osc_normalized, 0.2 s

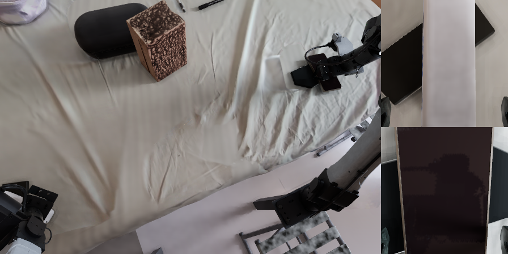R 338 -589 33, 25 -1 -97, -20 -98 -4, 98. L 293 465 62, 39 46 -80, 71 -70 -6, 98. Camera 119 56 708, 32 -14 -94, -41 -91 0

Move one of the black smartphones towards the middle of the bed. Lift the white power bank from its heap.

[0.000, 0.000, 0.000, 0.000, 0.000, 0.000, -1.00, 0.001, -0.001, 0.004, 0.000, 0.000, 0.000, -1.00]
